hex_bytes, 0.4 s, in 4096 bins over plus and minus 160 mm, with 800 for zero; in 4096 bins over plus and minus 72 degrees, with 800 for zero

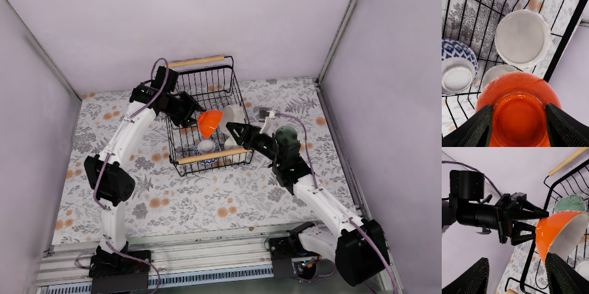R 29 696 458, -79 6 61, 41 79 46, 47. L -92 769 557, 59 76 27, 60 -63 49, 47. Camera 1000, -1 87 49, 100 2 0

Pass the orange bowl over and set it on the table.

81180A8047F38087F98377A58707ED77D7737A1FD8
